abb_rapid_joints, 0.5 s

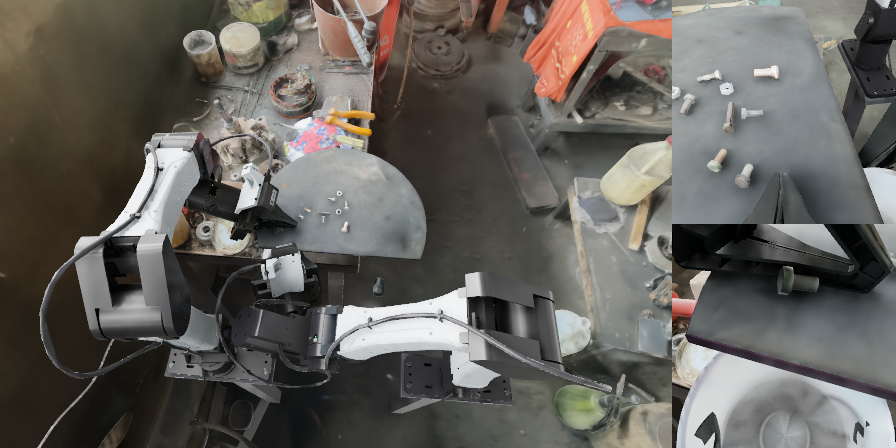R joints 89 90 49 -8 62 44, 155 113 159, 89 30 -35, 33 -95 2, 66. L joints 7 84 63 -90 63 115, 208 104 216, -4 -91 -42, -100 7 -5, 0. Camera -121 -1 853, 46 3 -89, 8 -100 1
T_ROB_R: MoveAbsJ [88.6,89.7,49.1,-7.7,61.8,43.5], vmax, fine, tool0;
T_ROB_R: g_MoveTo 65.5;
T_ROB_L: MoveAbsJ [7.0,84.1,63.5,-89.7,63.4,115.4], vmax, fine, tool0;
T_ROB_L: g_MoveTo 0.0;

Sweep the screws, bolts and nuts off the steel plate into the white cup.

T_ROB_R: MoveAbsJ [88.6,90.2,49.6,-7.7,61.8,43.8], vmax, fine, tool0;
T_ROB_R: g_MoveTo 59.2;
T_ROB_L: MoveAbsJ [10.3,72.3,54.3,-91.6,61.1,115.7], vmax, fine, tool0;
